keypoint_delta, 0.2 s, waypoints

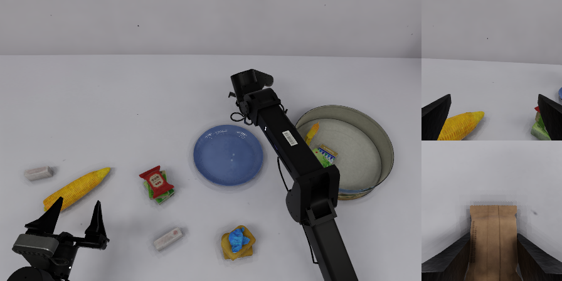R 157 769 605, 30 71 64, 91 0 -42, 41. L -281 645 229, 13 -1 99, 99 -9 -13, 88. Camera 788, 0 86 52, 100 0 0

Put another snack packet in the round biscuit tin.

R500500500505500498495500502 L500500500
